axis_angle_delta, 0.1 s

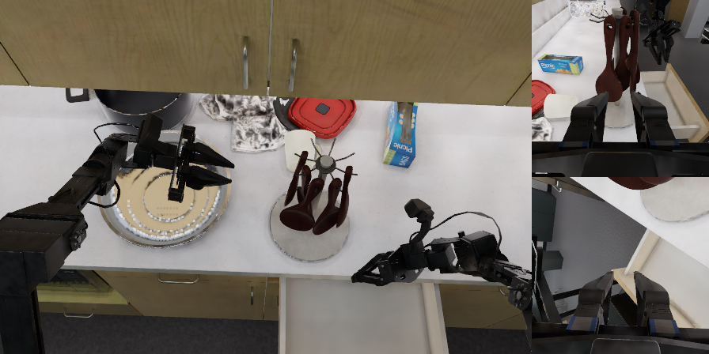R 311 -192 141, -1 74 -67, 39 -61 -69, 25. L 474 81 244, -5 -98 -20, -100 5 1, 29. Camera 59 4 1021, 47 0 -88, 4 -100 2

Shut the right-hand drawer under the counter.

right position: -2.7 0.4 -1.5; rotation: -0.83 0.53 -0.16 12.1; gripper: 2.5
left position: 0.0 0.0 0.0; rotation: -0.33 0.20 -0.92 0.1; gripper: 2.9
